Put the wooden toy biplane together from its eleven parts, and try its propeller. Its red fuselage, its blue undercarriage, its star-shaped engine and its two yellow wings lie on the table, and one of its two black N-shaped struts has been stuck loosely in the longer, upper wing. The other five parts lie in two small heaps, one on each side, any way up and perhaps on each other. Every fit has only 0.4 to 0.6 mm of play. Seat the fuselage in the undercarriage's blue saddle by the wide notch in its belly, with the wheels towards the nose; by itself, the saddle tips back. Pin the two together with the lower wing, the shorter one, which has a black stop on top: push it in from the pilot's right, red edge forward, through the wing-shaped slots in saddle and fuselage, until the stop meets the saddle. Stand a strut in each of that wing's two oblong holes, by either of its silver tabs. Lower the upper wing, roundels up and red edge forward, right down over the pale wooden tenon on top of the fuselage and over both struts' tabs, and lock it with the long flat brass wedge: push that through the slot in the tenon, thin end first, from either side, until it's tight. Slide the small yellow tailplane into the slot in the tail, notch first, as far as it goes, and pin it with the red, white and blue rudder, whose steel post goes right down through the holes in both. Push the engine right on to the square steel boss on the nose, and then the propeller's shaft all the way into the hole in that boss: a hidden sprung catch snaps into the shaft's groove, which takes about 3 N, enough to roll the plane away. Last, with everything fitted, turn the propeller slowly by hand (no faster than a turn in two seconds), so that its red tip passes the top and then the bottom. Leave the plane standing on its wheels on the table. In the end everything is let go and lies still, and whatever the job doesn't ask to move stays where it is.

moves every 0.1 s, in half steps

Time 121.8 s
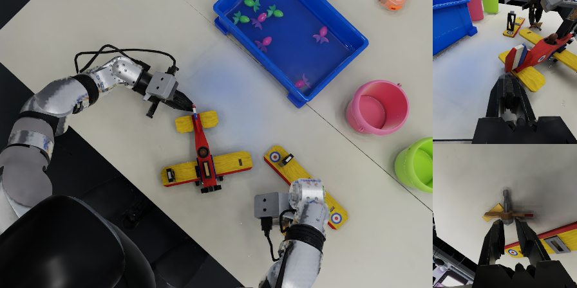C583 R542725234501594466501534594024e525658215 L487720297583542463460499408000e428672286

R497502499498498501475
R500502500500498500475
R500500500500500500482
R500500500500500500482
R500500500500500500482
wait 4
R496480500501506502490 L502500493502498499500
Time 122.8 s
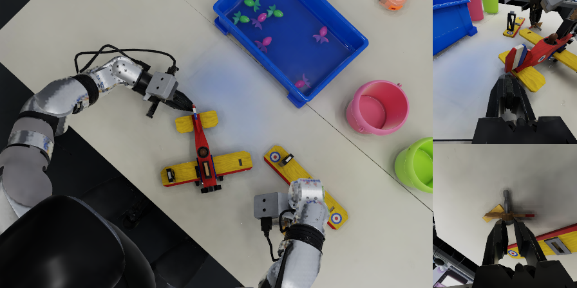C583 R542725233501594465501535594018e526658215 L487720297583542464461499408000e427672286

R489460500501512502490 L501500487
R474462503500526504490 L501502485
R463476509503536508490 L502502489
R458486507503542508490 L500502496
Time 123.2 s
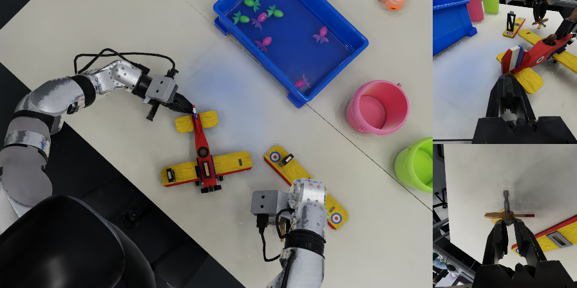C583 R537720233493594465515535592018e527655212 L487720295584542465461500408000e425671287

R458490503503544508490 L501500497
R457490505503544508490e505484492
R455490506501546508490e506482493
R454490502499546509490
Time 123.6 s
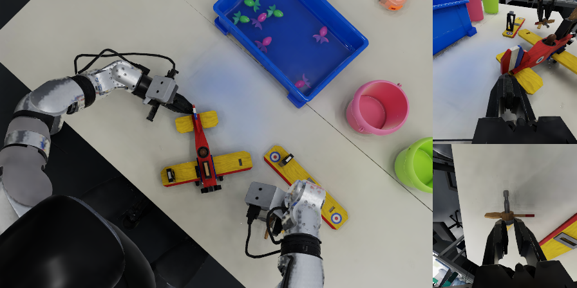C583 R530719234481593470538535586018e528653210 L487720295584542465461500408000e425671287

R451492499499546509490
R452490503501544508490
R451488505503544508490
R450488508503544508490
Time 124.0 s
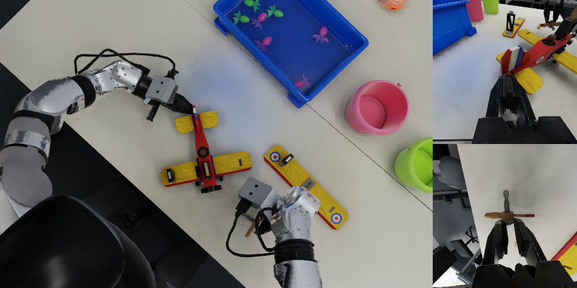C583 R521718233469592476557538572018e528653207 L487720295584542464461500408000e425671287

R450488508503546508490
R450488508503546508490
R453486507503544508490
R454486508503544508490
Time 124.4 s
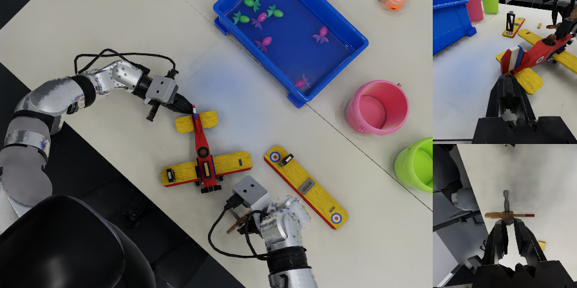C583 R512717233460591486573541554018e528655204 L487720295584542464461500408000e425671287

R457486510503544508490
R459484509503544508490
R461484510503544508490
R463484509505542507490
